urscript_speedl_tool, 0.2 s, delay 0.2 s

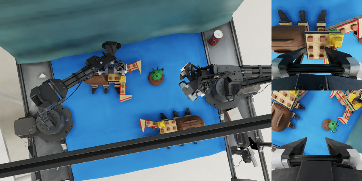R 227 1127 270, -33 94 0, -63 -23 74, 55. L -126 1291 369, -1 100 0, 100 1 -1, 55. Camera 1399, 0 98 21, 100 0 0

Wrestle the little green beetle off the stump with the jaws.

speedl(in_tool([-0.002, -0.001, 0.000, 0.02, -0.01, -0.02]), a=5) # right
rq_move(46) # right
speedl(in_tool([0.003, 0.001, -0.003, -0.01, 0.00, -0.03]), a=5) # left
rq_move(197) # left
